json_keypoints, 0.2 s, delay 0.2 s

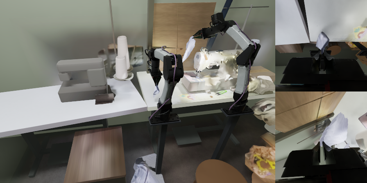R 433 -59 427, 76 43 -49, -49 -12 -86, 9. L 216 286 162, 16 -6 -99, 6 -100 7, 9. Camera -737 562 767, 82 -12 -57, -15 -99 -1
{"right": {"points": [342.5, -111.0, 485.9, 440.5, -57.7, 439.5, 426.4, -61.2, 414.6]}, "left": {"points": [196.8, 293.4, 280.3, 216.6, 271.9, 163.0, 214.8, 300.8, 161.0]}}

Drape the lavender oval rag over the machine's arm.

{"right": {"points": [332.8, -169.0, 506.8, 439.2, -133.6, 462.7, 430.0, -133.9, 445.0]}, "left": {"points": [199.5, 243.4, 298.5, 215.9, 216.7, 182.2, 209.5, 235.3, 178.7]}}
